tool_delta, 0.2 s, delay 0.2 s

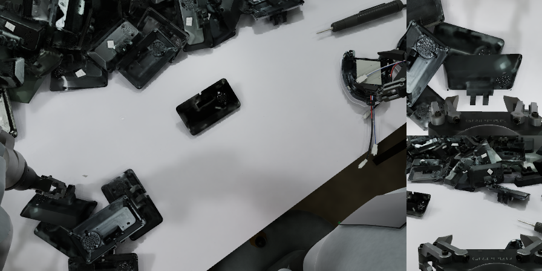R 373 794 434, -65 56 52, 64 2 77, 102. L -336 854 159, 6 100 -1, -97 6 25, 71. Camera 947, 0 95 32, 100 0 0

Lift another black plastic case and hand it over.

L497500531500502497499
